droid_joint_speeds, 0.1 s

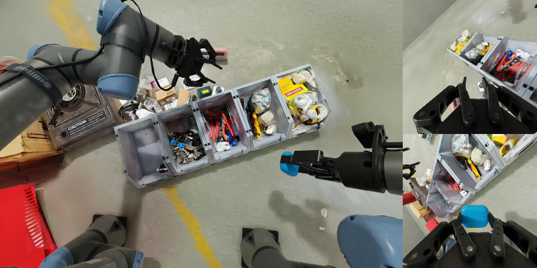R joints -93 -73 -127 -72 123 16, 338 -310 216, 0 54 -84, -34 -79 -51, 65. L joints -95 -117 -94 -54 41 117, 614 -85 185, 0 -75 -66, -81 39 -44, 43. Camera 348 -75 653, 13 4 -99, 7 -100 -4

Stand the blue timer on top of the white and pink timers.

[-0.01, 0.00, -0.05, 0.04, 0.07, -0.01, 0.71, -0.17, 0.41, -0.78, 0.61, -0.10, 0.63, 0.52]
